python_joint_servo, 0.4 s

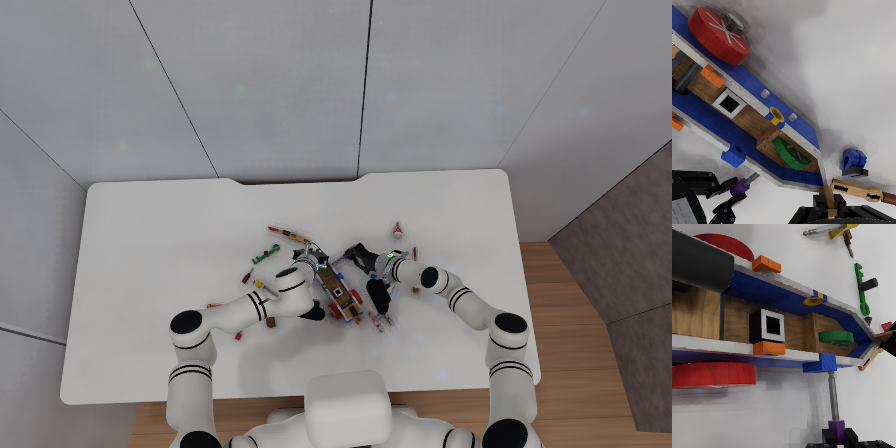R joints 49 105 34 39 -55 18 -144, 463 -28 27, 44 56 -70, 62 38 69, 12. L joints -58 -105 -41 -69 -31 57 -60, 458 67 67, 49 -11 -86, 22 97 0, 12. Camera 68 22 1350, 34 -1 -94, -3 -100 0
right.servo_j([0.860, 1.835, 0.598, 0.684, -0.957, 0.309, -2.513])
right.gripper.move(0.012)
left.servo_j([-1.008, -1.839, -0.718, -1.202, -0.537, 1.003, -1.052])
left.gripper.move(0.012)

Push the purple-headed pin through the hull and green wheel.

right.servo_j([0.868, 1.828, 0.553, 0.719, -0.969, 0.270, -2.461])
right.gripper.move(0.000)
left.servo_j([-1.008, -1.838, -0.719, -1.201, -0.538, 1.004, -1.051])
left.gripper.move(0.000)
